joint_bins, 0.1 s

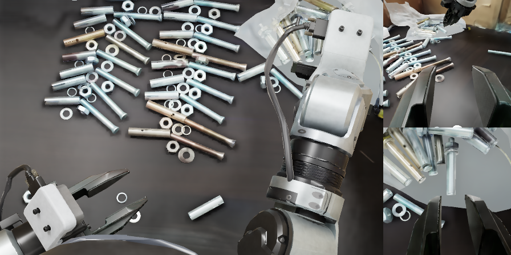R joints -71 9 -45 30 -43 67 17, 402 -163 40, 54 -8 -84, -18 -98 -2, 21. L joints 7 51 -22 -21 -31 -12 -21, 219 63 100, 61 -78 -15, -79 -61 0, 33. Camera 85 -19 759, 31 3 -95, 9 -100 0

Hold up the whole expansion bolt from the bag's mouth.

127 126 125 136 131 122 123 67 128 128 128 128 128 128 128 106
